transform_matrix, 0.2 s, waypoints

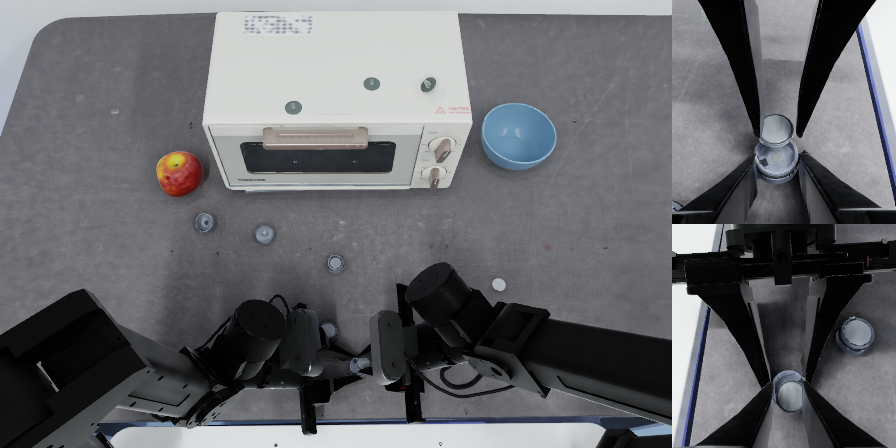R 157 -19 40, 0 66 -75, 100 0 0, 18. L 155 3 10, 7 -85 -53, -100 -8 0, 26. Camera 5 23 779, 44 0 -90, -2 -100 -1
right matrix: 0.000 1.000 0.000 0.157 0.752 0.000 0.660 -0.019 0.660 0.000 -0.752 0.040; gripper: 0.018
left matrix: 0.039 -0.997 0.071 0.155 -0.524 -0.081 -0.848 0.003 0.851 -0.004 -0.526 0.010; gripper: 0.026

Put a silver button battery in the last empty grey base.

right matrix: -0.001 1.000 0.001 0.156 0.749 0.000 0.663 -0.012 0.663 0.001 -0.749 0.033; gripper: 0.014
left matrix: 0.043 -0.996 0.073 0.154 -0.531 -0.085 -0.843 0.005 0.846 -0.003 -0.533 0.008; gripper: 0.021
